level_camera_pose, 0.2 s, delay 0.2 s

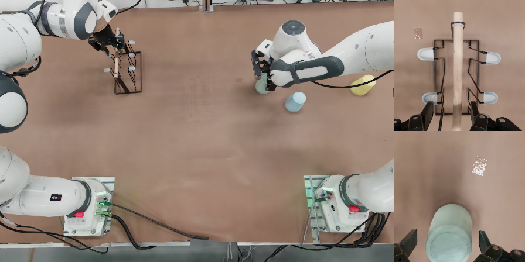R 291 993 536, 0 100 -1, -10 1 100, 85. L -380 871 617, 0 100 0, 99 0 10, 52. Camera 1055, -3 96 29, 100 3 0
R573748384500600499490501600085 L405718404500600500599500510052

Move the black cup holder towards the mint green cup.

R573748385500600500491500600084 L405721406500600500599500510052
